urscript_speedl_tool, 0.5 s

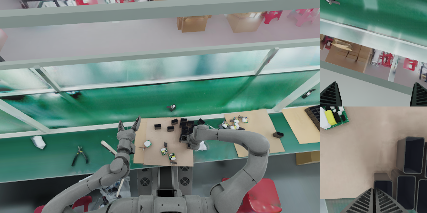R 234 1272 344, 0 100 0, 10 0 99, 1. L -194 954 436, 0 35 94, -95 28 -11, 119. Camera 1324, 0 87 49, 100 0 0

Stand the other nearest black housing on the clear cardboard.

speedl(in_tool([0.002, 0.002, -0.097, 0.00, 0.00, 0.00]), a=5) # right
rq_move(255) # right
speedl(in_tool([0.000, 0.000, 0.000, 0.00, 0.00, 0.00]), a=5) # left
rq_move(2) # left
